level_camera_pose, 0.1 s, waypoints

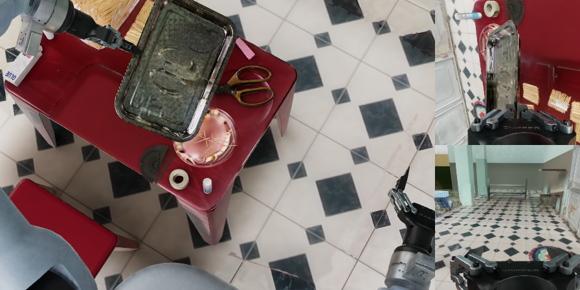R 432 1052 235, 40 24 88, 91 -2 -41, 103. L -168 1036 500, 67 74 -4, -64 61 47, 6. Camera 1210, 0 96 27, 100 0 0
R608763309540524588591498459103 L458759375567574496436561547006

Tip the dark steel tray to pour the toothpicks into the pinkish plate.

L451765375570571494435567537000
